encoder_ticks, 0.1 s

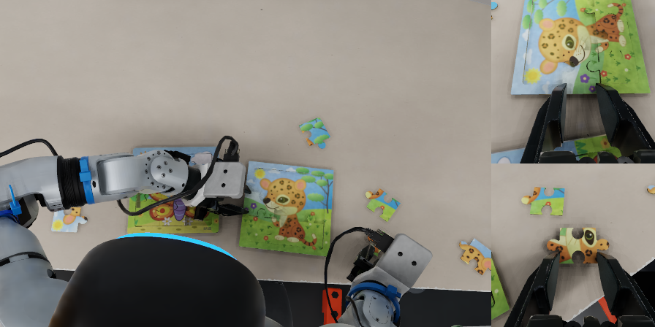R joints -48 -89 127 -52 69 -54 -76, 156 -245 17, 62 -32 -72, -46 -89 0, 38. L joints -58 52 -72 -19 -49 27 -22, 215 -20 14, 1 -75 -66, -100 -2 1, 29. Camera 64 -44 672, 31 4 -95, 14 -99 0
1502,1038,3493,1461,2834,1431,1187,38,1387,2645,1225,1837,1495,2360,1803,29

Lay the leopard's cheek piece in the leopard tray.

1485,993,3502,1419,2840,1453,1200,35,1391,2648,1215,1839,1491,2375,1803,30
